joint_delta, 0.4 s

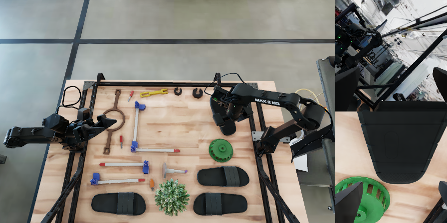R joints -33 84 52 -67 -3 38, 101 -290 87, -13 -8 -99, 31 -95 4, 80. L joints 1 1 5 16 1 -49, 0 238 303, -1 -94 35, -65 27 71, 80. Camera -294 14 1054, 43 0 -90, 1 -100 0

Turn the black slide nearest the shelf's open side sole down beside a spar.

R496536419613504491500
